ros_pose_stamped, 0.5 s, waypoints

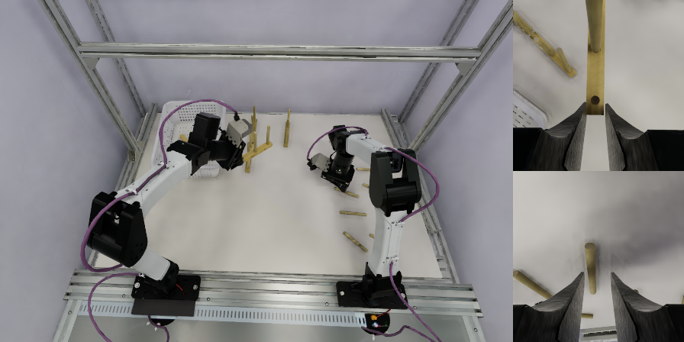R 373 -272 23, -1 -1 -100, 93 -37 -1, 26. L 362 102 193, 51 -61 -61, -76 -65 1, 17. Camera -181 15 928, 56 3 -83, 4 -100 -1
right_pose: {position: {x: 0.3729, y: -0.2723, z: 0.0231}, orientation: {x: -0.829, y: -0.559, z: 0.006, w: 0.001}}
right_gripper: {position: 0.0255}
left_pose: {position: {x: 0.3617, y: 0.1020, z: 0.1933}, orientation: {x: 0.815, y: -0.376, z: 0.399, w: 0.190}}
left_gripper: {position: 0.0175}

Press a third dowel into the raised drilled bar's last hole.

right_pose: {position: {x: 0.3668, y: -0.2713, z: 0.0132}, orientation: {x: -0.828, y: -0.560, z: 0.008, w: 0.002}}
right_gripper: {position: 0.0261}
left_pose: {position: {x: 0.3617, y: 0.1020, z: 0.1933}, orientation: {x: 0.814, y: -0.376, z: 0.400, w: 0.190}}
left_gripper: {position: 0.0000}
